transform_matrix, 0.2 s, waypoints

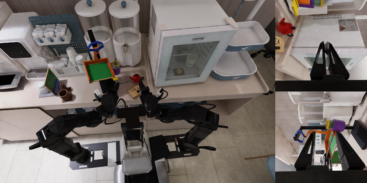R 286 -63 254, 98 20 -1, 0 -1 -100, 38. L 301 61 243, 95 -29 -10, 7 -13 99, 5. Camera -162 -17 917, 51 -4 -86, -10 -100 -2
right matrix: 0.201 -0.005 0.980 0.286 -0.980 -0.011 0.201 -0.063 0.009 -1.000 -0.007 0.254; gripper: 0.038
left matrix: 0.297 0.066 0.953 0.301 0.949 -0.131 -0.287 0.061 0.106 0.989 -0.101 0.243; gripper: 0.005

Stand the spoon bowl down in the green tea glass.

right matrix: 0.200 -0.003 0.980 0.285 -0.980 -0.003 0.200 -0.064 0.003 -1.000 -0.004 0.255; gripper: 0.036
left matrix: 0.312 0.042 0.949 0.301 0.947 -0.088 -0.308 0.046 0.071 0.995 -0.067 0.247; gripper: 0.000
